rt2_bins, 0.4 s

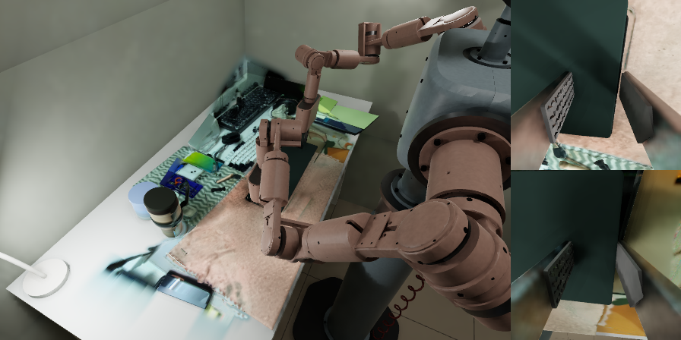R 403 -285 38, 2 9 -100, 0 -100 -9, 39. L 409 42 30, 3 -16 -99, 0 99 -16, 42. Camera 137 677 822, 32 -65 -69, -90 -44 0

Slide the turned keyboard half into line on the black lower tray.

0 129 125 127 128 128 128 135 129 126 128 128 128 128 130
